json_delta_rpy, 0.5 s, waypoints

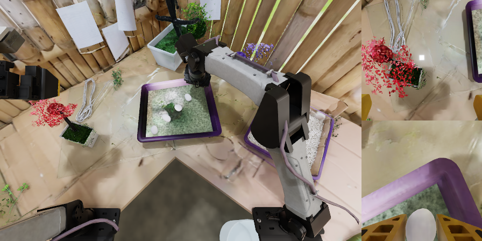R 510 -59 83, 50 -13 -86, -29 -96 -3, 26. L 272 348 307, 46 -2 -89, -3 -100 1, 94. Camera 48 15 560, 49 0 -87, 0 -100 0

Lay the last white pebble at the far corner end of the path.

{"right": {"position": {"x": -2.3, "y": -3.9, "z": -35.2}, "rotation": {"roll": -1.6, "pitch": 2.5, "yaw": 0.6}, "grip": 0.01}, "left": {"position": {"x": 0.0, "y": 0.1, "z": 0.2}}}
